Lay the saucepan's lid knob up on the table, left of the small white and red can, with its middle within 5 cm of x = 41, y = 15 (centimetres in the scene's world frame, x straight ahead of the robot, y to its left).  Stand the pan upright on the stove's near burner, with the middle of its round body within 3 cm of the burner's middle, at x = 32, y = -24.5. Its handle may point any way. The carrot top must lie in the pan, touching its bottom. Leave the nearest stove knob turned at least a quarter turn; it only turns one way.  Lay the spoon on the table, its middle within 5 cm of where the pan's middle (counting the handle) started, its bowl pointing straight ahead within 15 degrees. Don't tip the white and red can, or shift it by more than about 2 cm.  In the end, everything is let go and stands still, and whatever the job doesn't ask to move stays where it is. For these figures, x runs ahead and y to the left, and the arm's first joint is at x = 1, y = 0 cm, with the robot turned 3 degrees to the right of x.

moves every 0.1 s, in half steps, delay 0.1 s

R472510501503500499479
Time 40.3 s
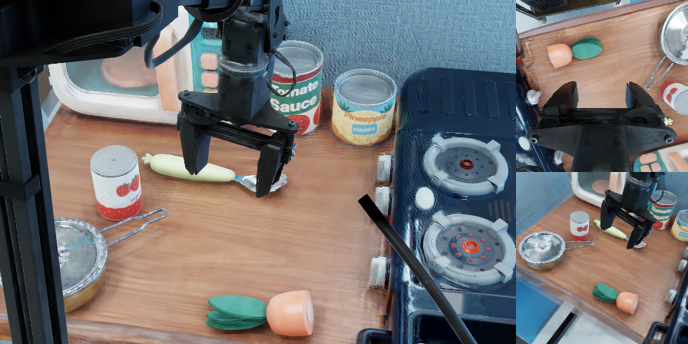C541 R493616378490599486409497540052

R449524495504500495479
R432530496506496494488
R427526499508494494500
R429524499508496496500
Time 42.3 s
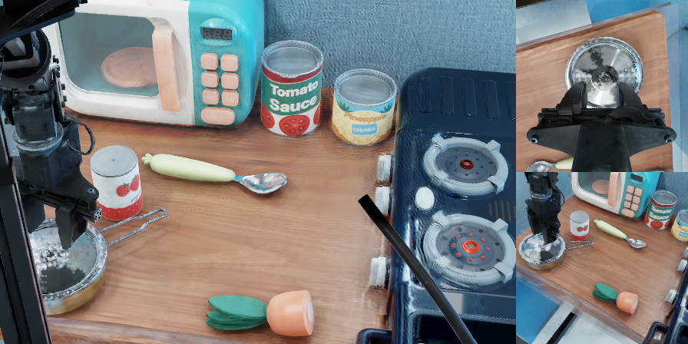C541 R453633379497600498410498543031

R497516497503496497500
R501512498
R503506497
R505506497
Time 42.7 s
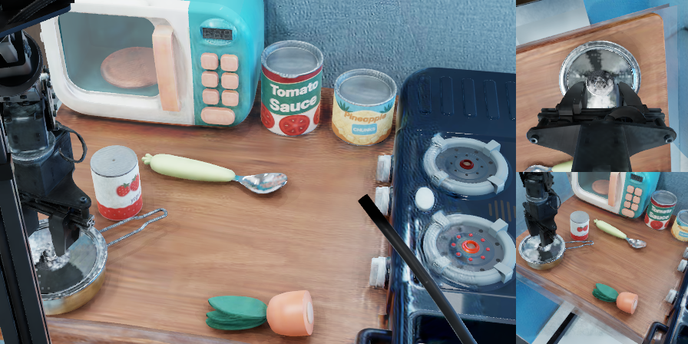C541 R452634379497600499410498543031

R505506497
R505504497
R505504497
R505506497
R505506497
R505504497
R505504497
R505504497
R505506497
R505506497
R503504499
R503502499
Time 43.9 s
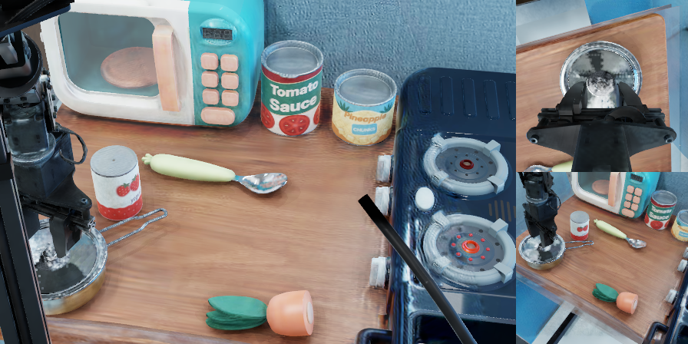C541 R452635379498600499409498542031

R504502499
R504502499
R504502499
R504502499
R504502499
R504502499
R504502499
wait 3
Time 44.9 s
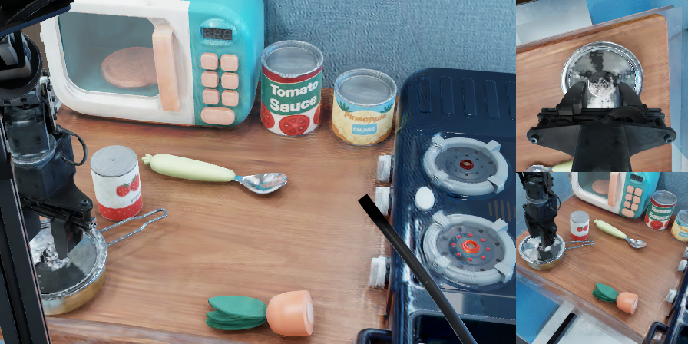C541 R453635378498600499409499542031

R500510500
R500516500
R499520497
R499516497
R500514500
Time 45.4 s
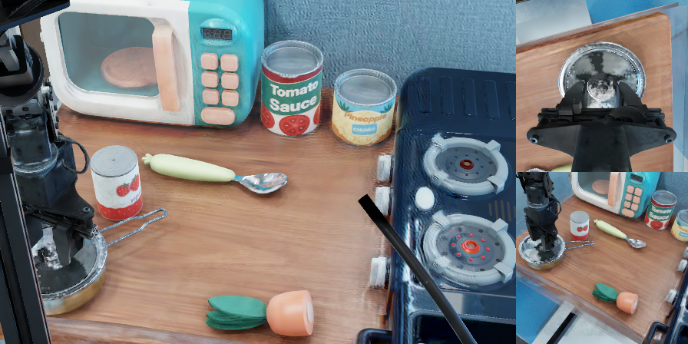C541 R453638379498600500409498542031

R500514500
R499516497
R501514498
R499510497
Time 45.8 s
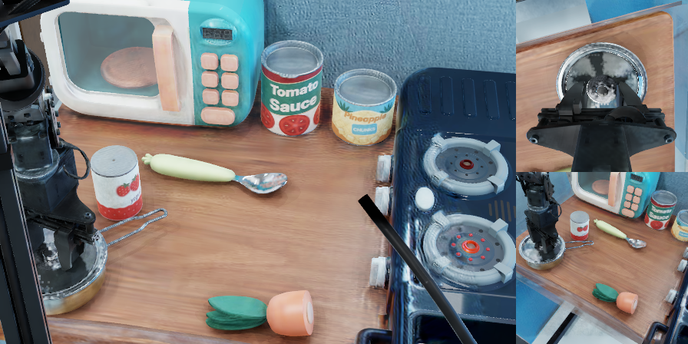C541 R453639379498600501409498542031

R499510497
R499510497
R499510497
R499510496
R499510497
R499510497
R499510496
R499510497498500499468
R499510496496500499468
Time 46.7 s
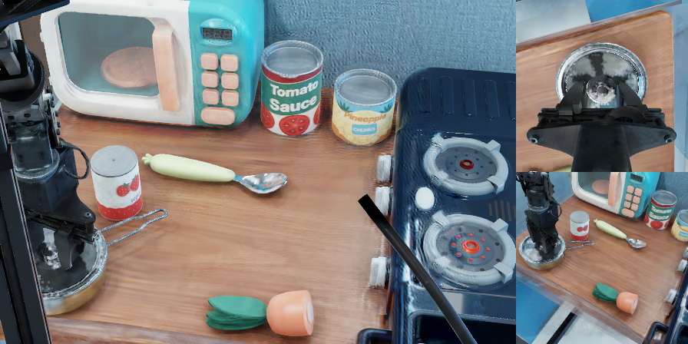C541 R453639379499600502409498541018

R497512495496500501482
R500510494496502501488
R498510493496502501488
R500510494496502499488
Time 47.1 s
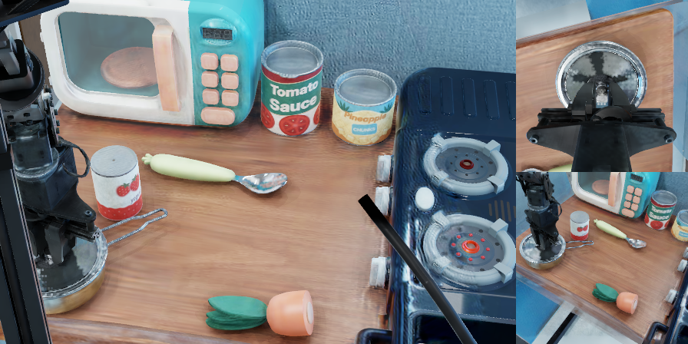C541 R453639380499600502409498541012

R499484496
R497456501
R497442503
R495434509
R494454511
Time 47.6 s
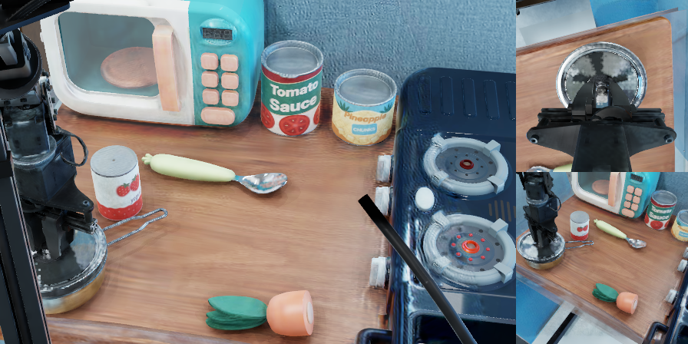C541 R453632378500600497409501541012

R496478507
R497492501
R497494501
R497494501
R497494501
R497492501
R497494501
R497494501
R497492503
R497494501
R497494501
R497494501
R497492501
R497492501
R497494501
R498494499
R497494501
R497494501
R497494501
R497492501
R497494501
R497492501
R497494501
R497494501
R496464505
R497436508499502502490
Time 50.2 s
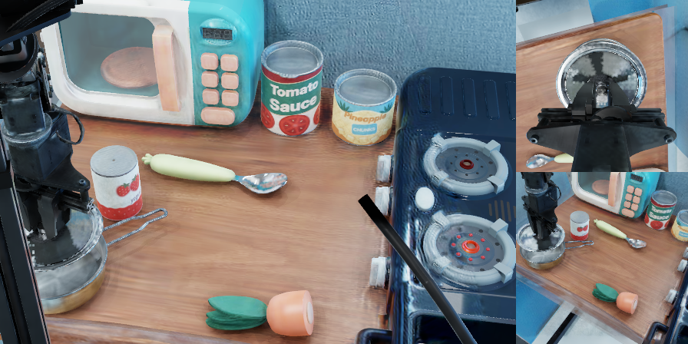C541 R453629379500600496409501541012

R497434535503506503490
R501448553503506503490
R502472568502506501490
R505494571498506499490
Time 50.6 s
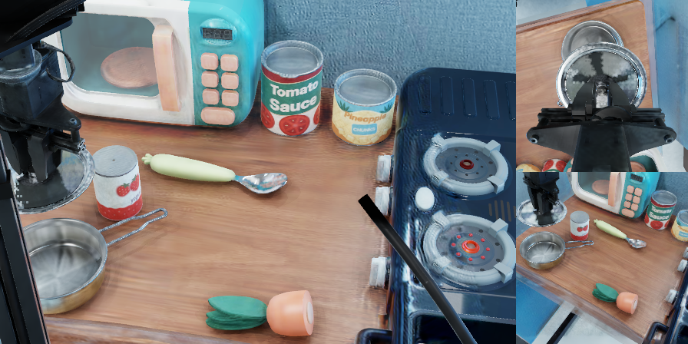C541 R452617388499600501409499542012

R506504570497506501490
R506504570497506501490
R507502572497506501490
R509502575
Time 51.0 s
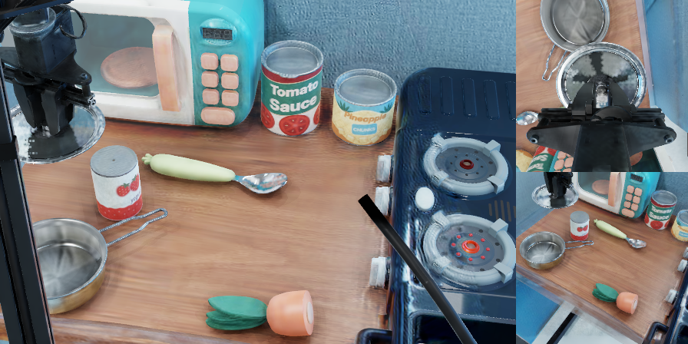C541 R453618403500600501411499546012

R509504573497504501490
R507504572497506501490
R504506544
R506532527497504501490
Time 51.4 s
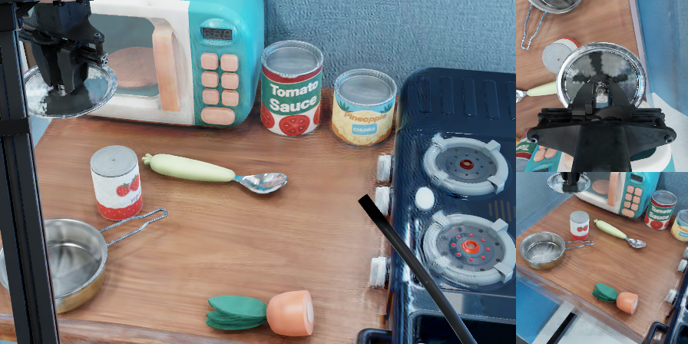C541 R454618416500600501412500547012

R504556525497506501490
R502544518497506501490
R501550511
R501556509501506503490
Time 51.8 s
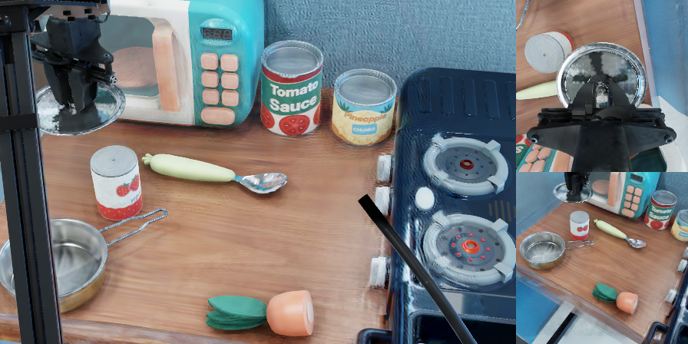C541 R454628419500600499412501548012

R502558507499506502490
R501548503
R502540501
R502534501
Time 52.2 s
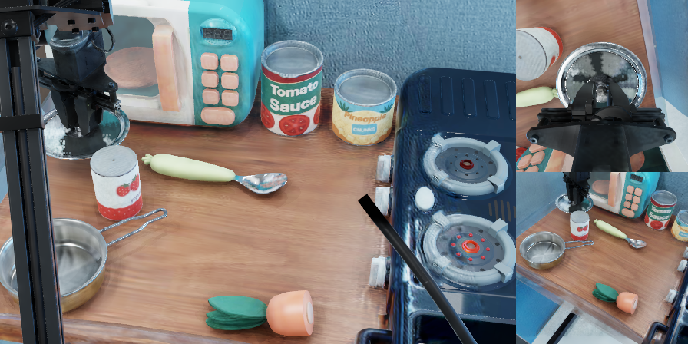C541 R454637421500600500413500549012

R502530501
R500524500
R500518500
R502516501
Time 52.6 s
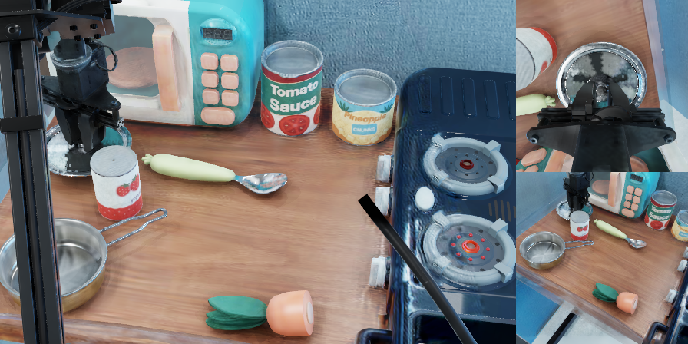C541 R454642421500600500413501549012

R502516501
R502516501
R501516498
R500512500
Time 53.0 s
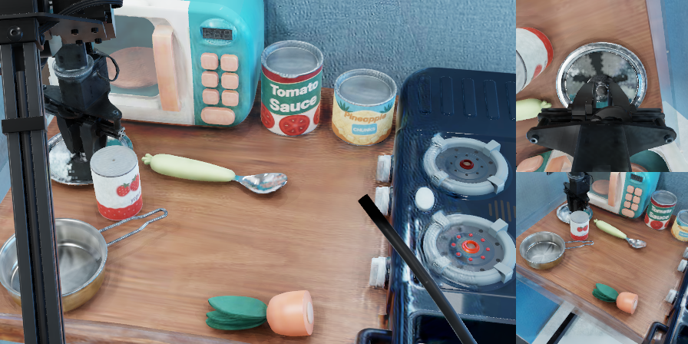C541 R454645421500600500413501549012

R502504501499504502519
R502500501499504502519
R502500501499504502515
hold
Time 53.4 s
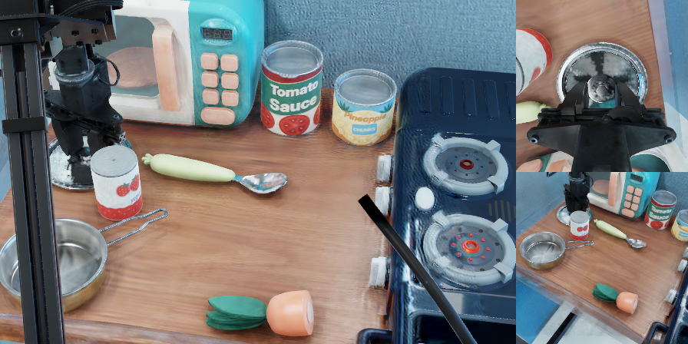C541 R454645420500600499413501549030

hold
hold
hold
hold
hold
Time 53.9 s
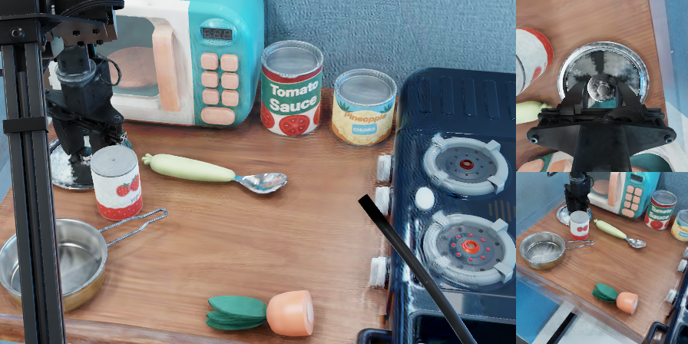C541 R455645420500600499413501550030

hold
R499502497
R498500499
R498470499
R497436501500504500500
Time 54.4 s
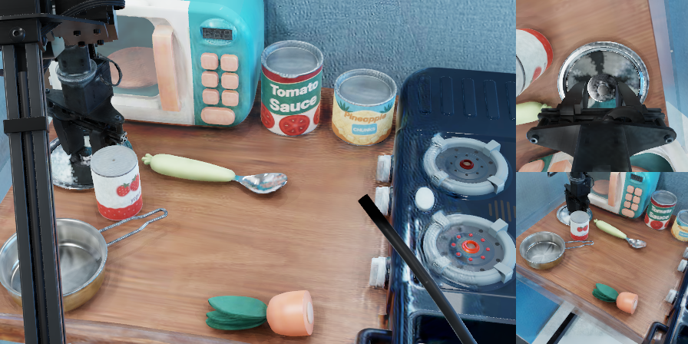C541 R455645420500600499414501551030

R506404494500518500500
R511376493504530499500
R524388479506536500522
R536414462504538499522
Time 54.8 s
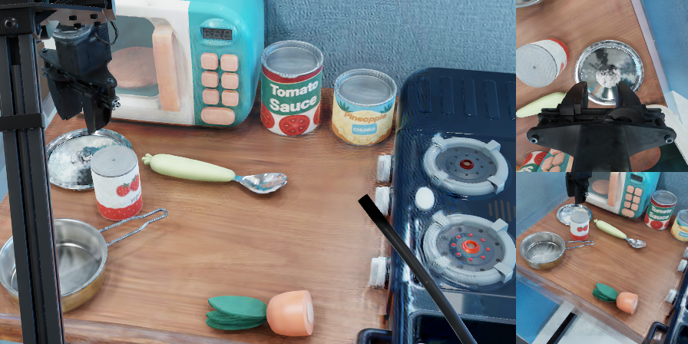C541 R456627418500600499425501566039

R549450449502532501512
R553474444500526500500
R552486446503524499500
R549488447504524499500
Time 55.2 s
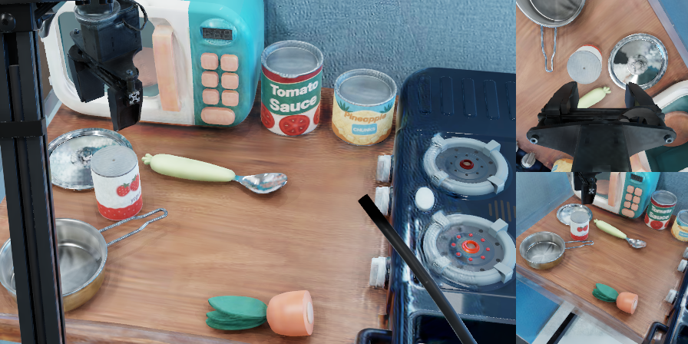C541 R466623407500600497440502580051

R550486445504524499500
R552486446503522499500
R537488464503516499500
R537490464504516499500
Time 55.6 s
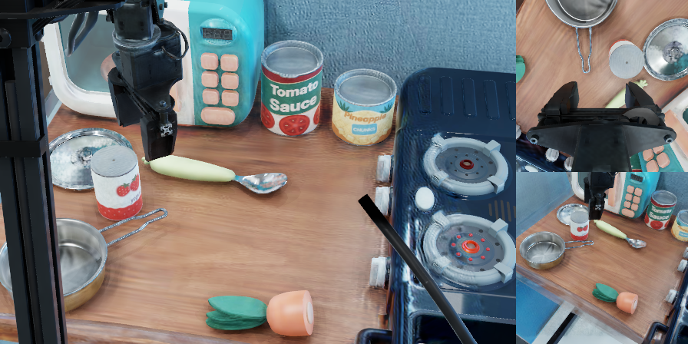C541 R475622397500600497453503588051

R543494453504520499500
R553492444503524499500
R538490462503516499500
R537490464503516499500
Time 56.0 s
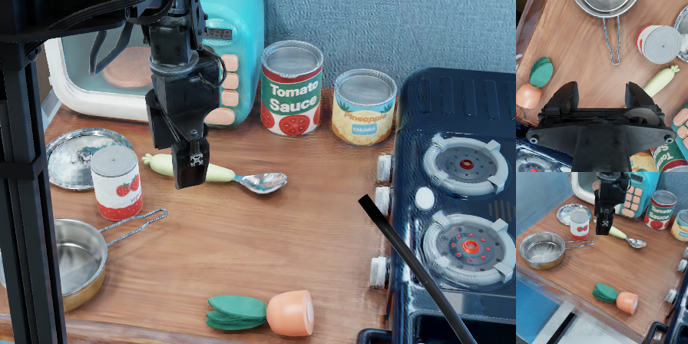C541 R483622388500600497464503593051

R543492455504520499500
R552494446503524499500
R538492462504518499500
R538494462503516499500
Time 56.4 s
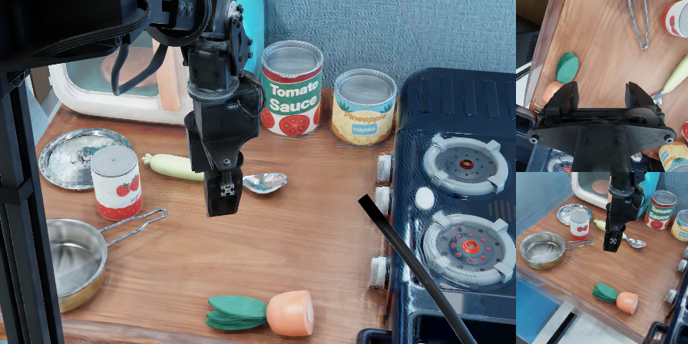C541 R491621379499600497477503597051

R543494453503520499500
R553494444503524499500
R538494462504516499500
R531512470504518499500
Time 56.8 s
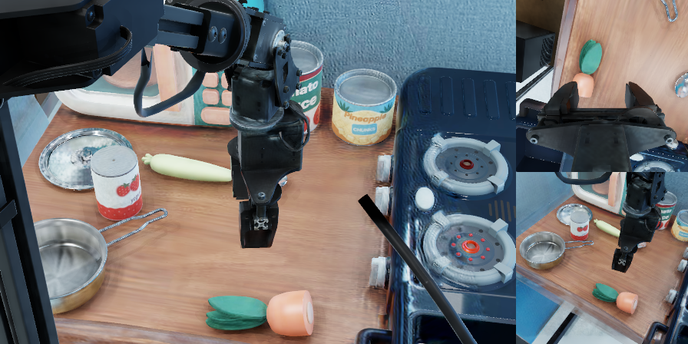C541 R499621371499600497492503600051

R527526471503520499500
R525530468501520498500
R520524477500516500500
R511522487500512500500
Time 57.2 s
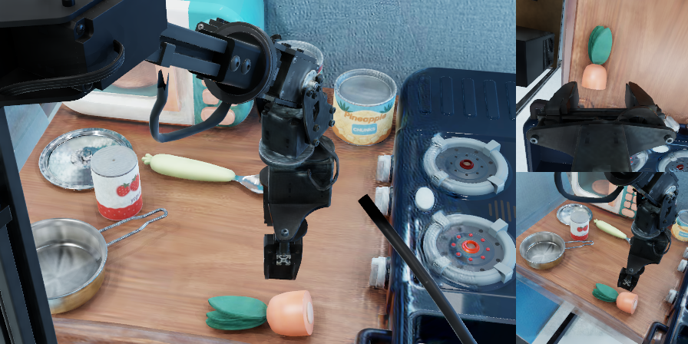C541 R504626366500600500503500600051

R504524493500508500500
R501522496500506500500
R501520496
R501518498500504500500
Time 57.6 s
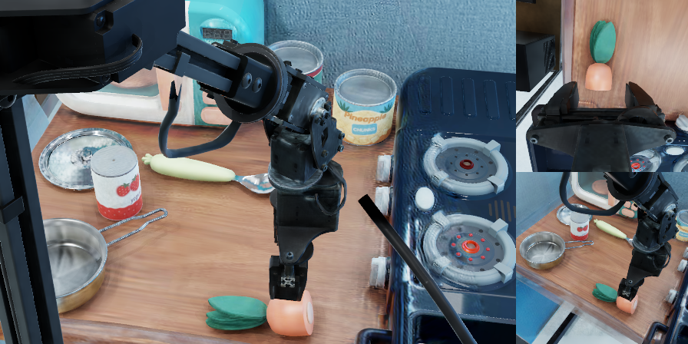C541 R504630365500600500508500600051

R501516498498506499500
R501516498
R501514496500502500500
R499508496
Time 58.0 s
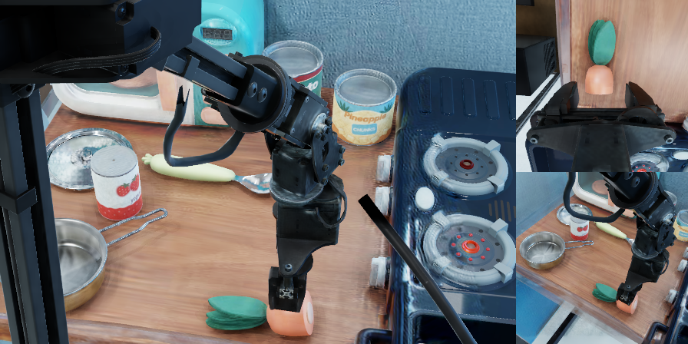C541 R505633365500600500511500599051

R499504497
hold
hold
R502518501
R503536499
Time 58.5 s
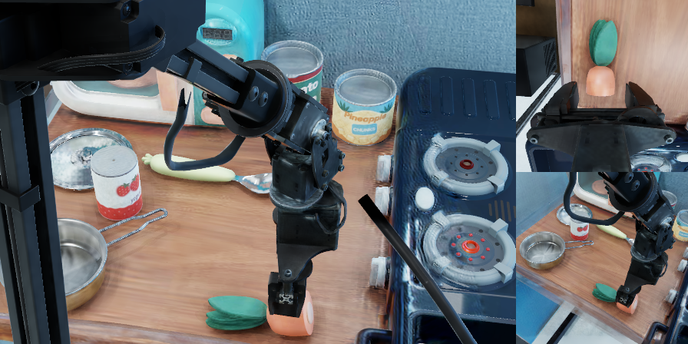C541 R505634365501600501511499599051

R499542497
R497538497
R499532497
R499528497
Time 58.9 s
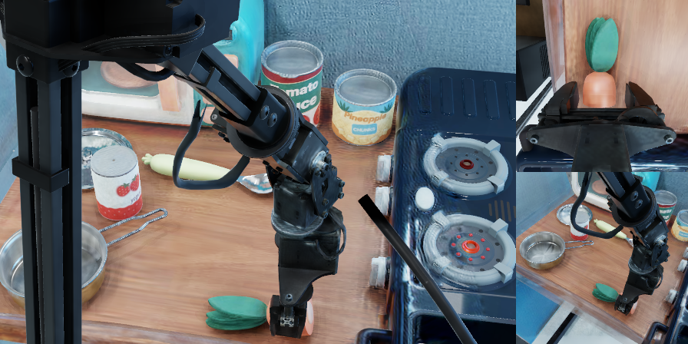C541 R505642365500600500513500599051

R498516499499500502460
R498506499499498502460
R500500500500498500462
R500500500500498500463
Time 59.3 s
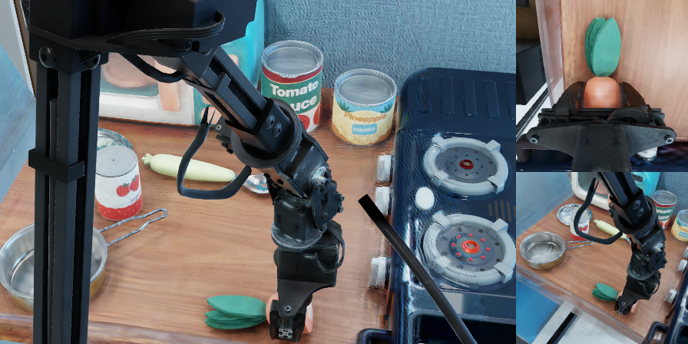C541 R505644365499600500513500599037

R500500500500498500464
R500500500500498500463
R501476503
R503452505
R506442506
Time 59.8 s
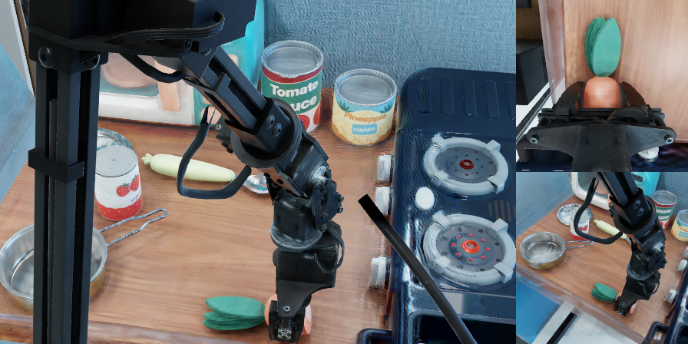C541 R504642364497600497513503599037

R511436512
R508460509
R504482506
R504492501
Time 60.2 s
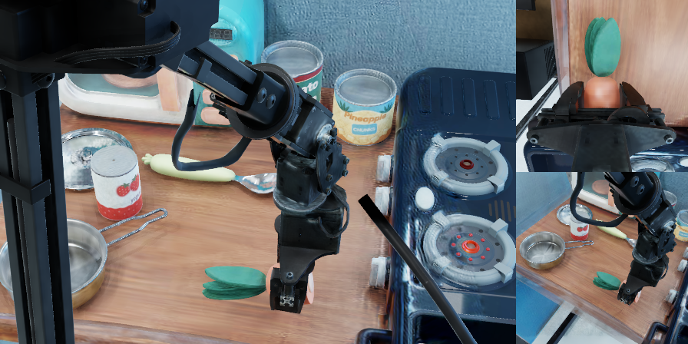C541 R505635365498600499513501599037

R502492501
R502492501
R502494501
R502494501
R502492501
R502492501
R502494501
R504492501
R502492501
R502492501
R502494501
R502494501
R502492501
R502494501
R502492501
R504492501
R502494501
R502492501
R502494501
R502494501
R502492501
R502492501
R485470506499494508490
R470448509501490517490
R453450520505488516490
R438464521506490515490
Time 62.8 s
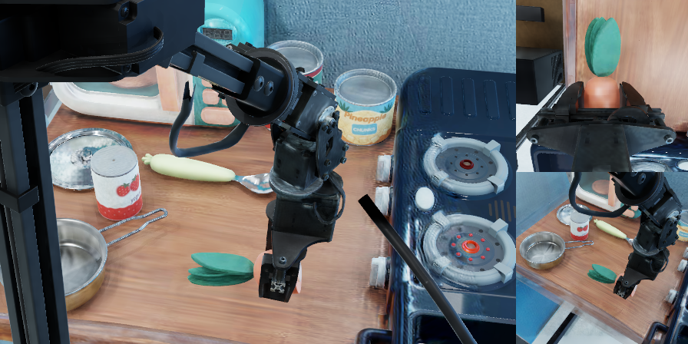C541 R501629366489599498512503599037

R430474521502488513490
R427480522502488511490
R423486523503492509490
R422488520501492509490
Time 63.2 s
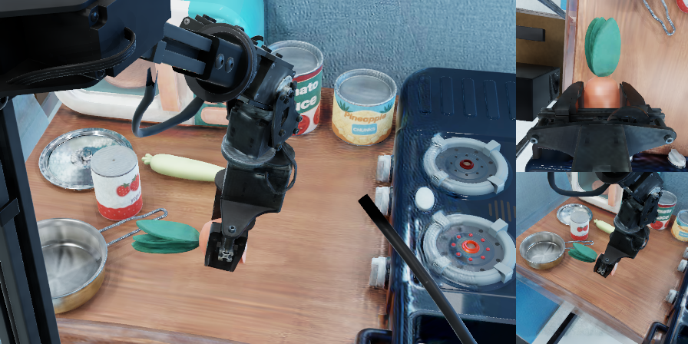C541 R488625371480598500508501600037

R420492519501490511490
R420498517501490511490
R423500516501490511490
R423508516500490513490
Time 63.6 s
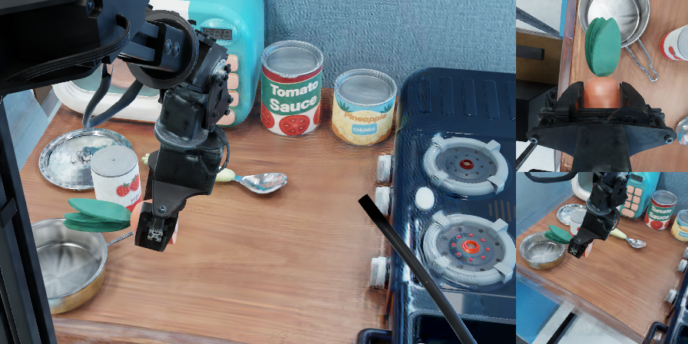C541 R473625374473596500504501600037

R423514516501490515490
R425520517501490515490
R441532514501488515490
R454538510499488515490
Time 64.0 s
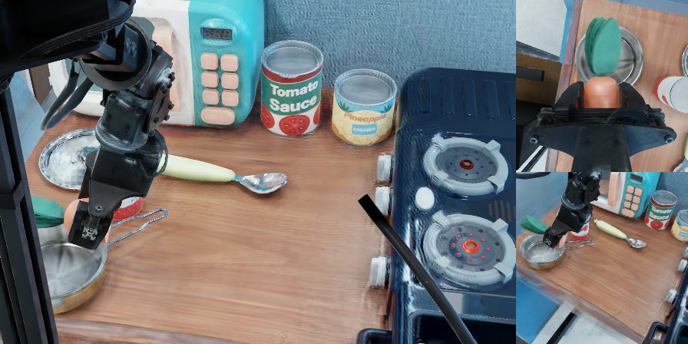C541 R459628377462592499500501600037

R466538506500490513490
R475528506501492511490
R484526503500494506490
R493524502501494503490
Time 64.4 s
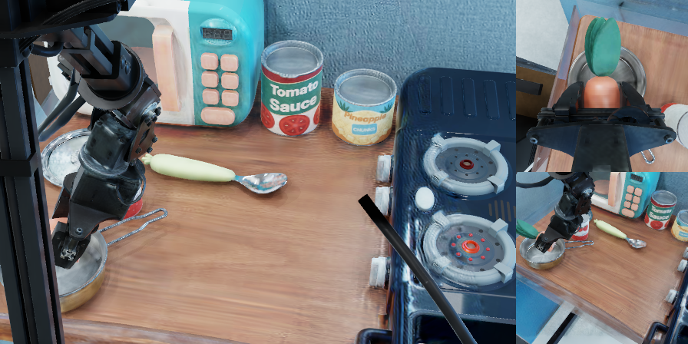C541 R455635378455589497497502600037

R495520503503494503490
R496514501
R498512499
R497512501
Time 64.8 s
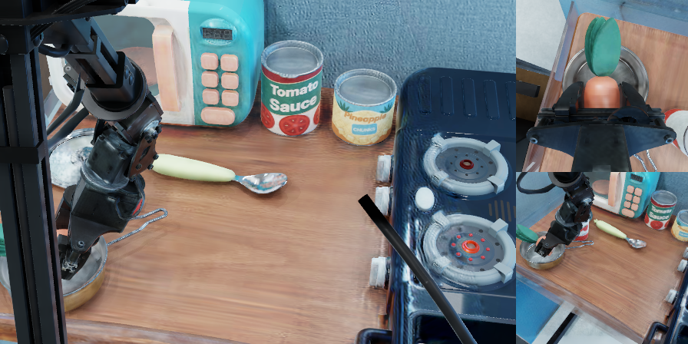C541 R454638378454589497495501600037

R497514503
R497516501
R498510499
R497504501500498500514
